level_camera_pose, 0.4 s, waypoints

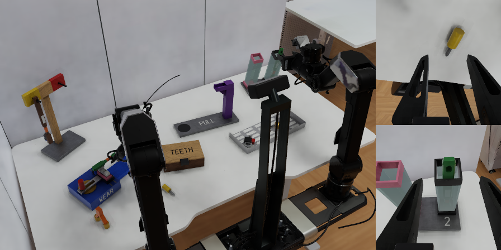R 365 725 1266, -26 13 96, 97 1 26, 59. L -115 851 763, 27 96 5, 47 -18 86, 42. Camera 922, -1 65 76, 100 1 0
R591681566474513596597501526059 L471713441527596505547482586042

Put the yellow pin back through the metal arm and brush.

R591681566474513596597501526060 L476717442525596484568495573042
